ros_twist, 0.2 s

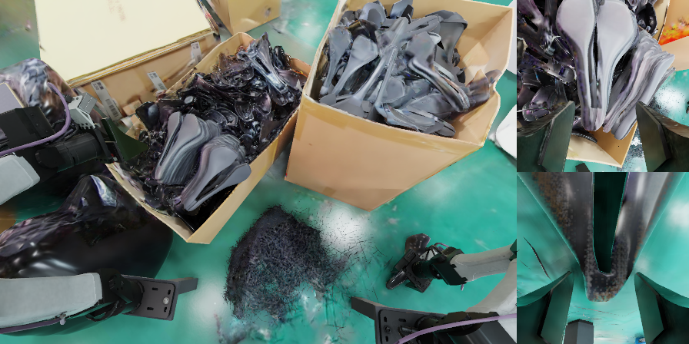R 115 -502 16, -2 0 -100, -68 -73 1, 65. L 353 390 534, 73 -40 -55, -17 -89 42, 65. Camera 96 10 1063, 37 9 -93, 10 -99 -5

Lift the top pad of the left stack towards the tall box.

right_twist: {linear: {x: 0.002, y: -0.001, z: 0.031}, angular: {x: 0.00, y: 0.00, z: 0.00}}
right_gripper: {position: 0.065}
left_twist: {linear: {x: -0.014, y: -0.007, z: -0.036}, angular: {x: 0.03, y: 0.04, z: 0.00}}
left_gripper: {position: 0.065}
